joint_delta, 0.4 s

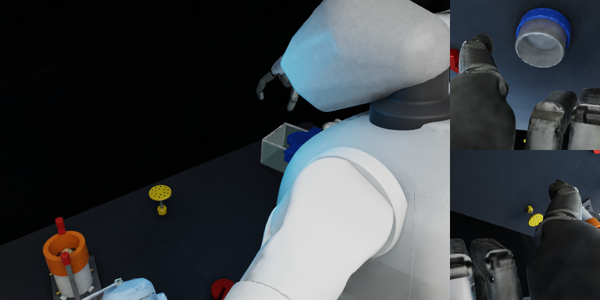R joints 135 -65 -30 109 -60 36 -27, 449 -224 301, -11 16 -98, -98 15 13, 95, tips -67 -39 198, -70 -150 199, -27 -76 98, -7 -80 92, 11 -87 83. L joints 124 -108 -63 121 -116 4 -8, 289 327 63, 2 -17 -98, 99 11 0, 97, tips -63 43 197, -67 158 196, -22 76 100, -3 78 94, 16 85 83. Camera -194 547 797, 63 -56 -55, -66 -75 0

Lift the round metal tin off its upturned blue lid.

L535561409465521429472475t506514502i508484504
